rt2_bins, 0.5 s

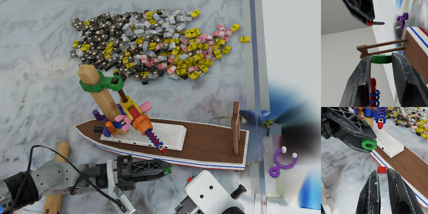R 214 -103 138, 67 64 -38, 72 -69 10, 9. L 244 -46 132, 24 -96 -14, 10 16 -98, 21. Camera 0 -198 717, 53 25 -81, 14 -97 -21

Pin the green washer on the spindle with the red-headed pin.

0 127 130 131 141 130 118 255 134 125 131 122 121 125 255
